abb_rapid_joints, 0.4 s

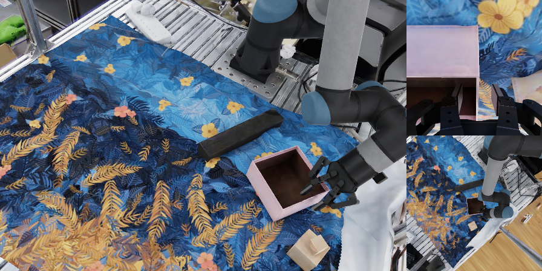R joints -139 -63 122 -160 -127 -108, 406 337 67, 50 -35 -79, 57 82 -1, 36. Camera 913 215 776, -57 -22 -79, -51 85 13
MoveAbsJ [-138.9,-62.9,122.5,-160.4,-126.6,-108.1], vmax, fine, tool0;
g_MoveTo 35.9;

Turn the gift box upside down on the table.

MoveAbsJ [-138.8,-63.2,122.5,-159.9,-126.6,-108.0], vmax, fine, tool0;
g_MoveTo 0.0;
